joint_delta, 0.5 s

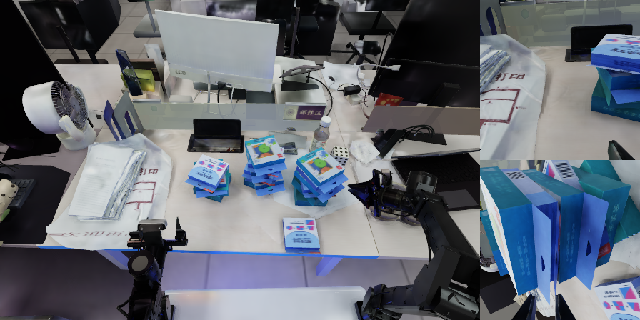R joints -25 78 51 -31 -59 43, 331 -295 174, 61 65 -46, -41 -24 -88, 14. L joints 4 1 1 -6 0 5, 244 313 142, 99 5 -15, 4 -100 -7, 88. Camera -99 62 858, 63 1 -77, -1 -100 -2

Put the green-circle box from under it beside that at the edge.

R551519472608527581501
